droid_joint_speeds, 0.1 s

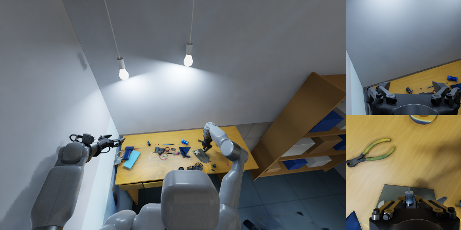R joints 47 69 -125 53 -144 -29 58, 615 -288 50, -2 -2 -100, -73 -68 3, 17. L joints 34 74 -6 -115 -136 27 33, 415 334 517, 78 -23 -59, -26 -97 3, 89. Camera -84 11 1212, 70 0 -71, 2 -100 1

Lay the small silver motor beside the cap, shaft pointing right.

[-0.04, 0.01, 0.00, -0.01, 0.00, -0.01, -0.01, 0.91, 0.00, 0.00, 0.00, 0.00, 0.00, 0.00, 0.00, 0.00]
